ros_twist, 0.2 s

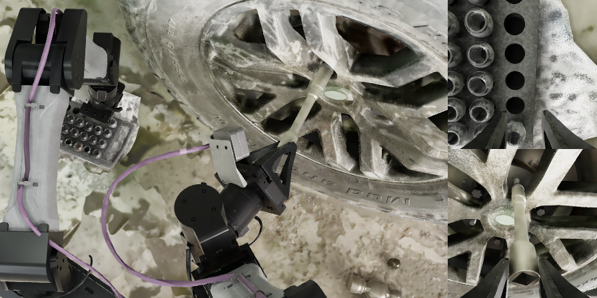R 330 33 459, 99 -11 -10, 0 -66 75, 22. L 342 481 60, -4 25 -97, 98 21 1, 26. Camera 68 -33 1138, 30 19 -93, 54 -84 0

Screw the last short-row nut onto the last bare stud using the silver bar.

right_twist: {linear: {x: -0.013, y: 0.002, z: 0.002}, angular: {x: -0.01, y: -0.02, z: 0.00}}
right_gripper: {position: 0.000}
left_twist: {linear: {x: 0.000, y: 0.000, z: 0.000}, angular: {x: 0.00, y: 0.00, z: 0.00}}
left_gripper: {position: 0.025}
